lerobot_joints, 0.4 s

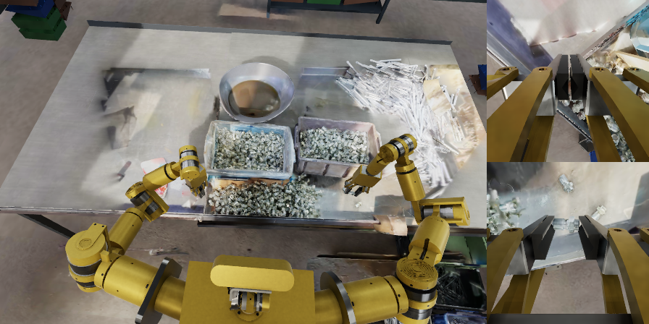R joints -39 39 69 -94 60 124 45, 462 -445 120, 5 -1 -100, -21 -98 0, 30. L joints 26 82 -40 -86 -57 120 -126, 415 241 76, -1 -1 -100, 78 -62 0, 2. Camera -91 15 1313, 49 3 -87, 8 -100 1
{"right_j1.pos": -39.3, "right_j2.pos": 39.1, "right_j3.pos": 69.1, "right_j4.pos": -94.1, "right_j5.pos": 60.0, "right_j6.pos": 123.9, "right_j7.pos": 44.9, "right_grip.pos": 33, "left_j1.pos": 26.3, "left_j2.pos": 81.6, "left_j3.pos": -39.8, "left_j4.pos": -85.7, "left_j5.pos": -56.9, "left_j6.pos": 120.4, "left_j7.pos": -125.9, "left_grip.pos": 2}

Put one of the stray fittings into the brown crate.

{"right_j1.pos": -26.3, "right_j2.pos": 42.1, "right_j3.pos": 66.6, "right_j4.pos": -79.2, "right_j5.pos": 51.8, "right_j6.pos": 123.7, "right_j7.pos": 29.4, "right_grip.pos": 0, "left_j1.pos": 26.2, "left_j2.pos": 85.9, "left_j3.pos": -39.0, "left_j4.pos": -84.8, "left_j5.pos": -56.0, "left_j6.pos": 120.8, "left_j7.pos": -133.4, "left_grip.pos": 21}
